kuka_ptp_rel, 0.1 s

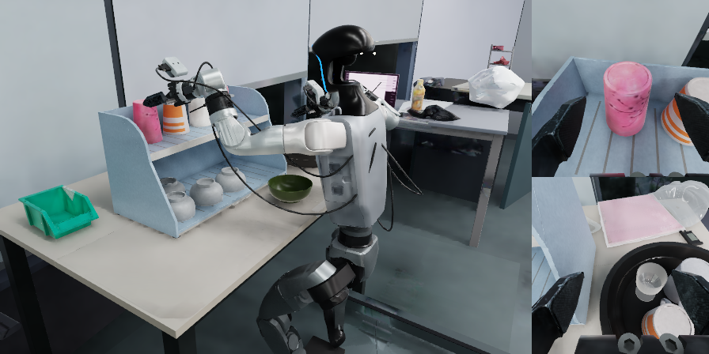R joints 7 -71 -46 -16 88 57 -10, 305 -332 208, 89 -3 -45, -7 -100 -6, 83. L joints -86 41 -5 17 -71 72 48, 464 185 324, 94 12 -31, 12 -99 -1, 83. Camera -343 922 528, 49 -78 -37, -85 -53 0

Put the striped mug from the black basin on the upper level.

R: PTP_REL {A1 2.02, A2 1.94, A3 -1.44, A4 -0.94, A5 -2.32, A6 -0.37, A7 1.93}
R: GRIP(83.6)
L: GRIP(83.6)
